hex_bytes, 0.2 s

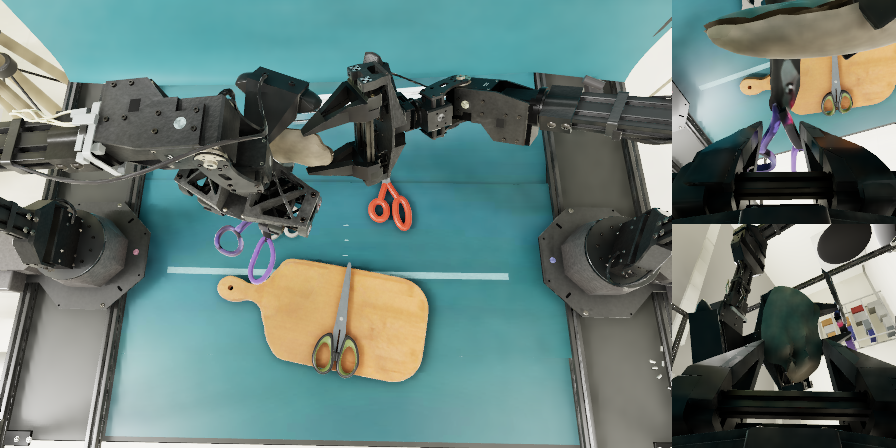R -33 473 239, -92 -10 -37, 8 89 -44, 53. L -101 511 165, 0 100 -1, 94 0 -35, 34. Camera 806, -1 96 29, 100 1 0

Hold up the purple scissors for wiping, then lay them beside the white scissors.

7EE81E8157FD7F8804D117FE800804800800800FFF
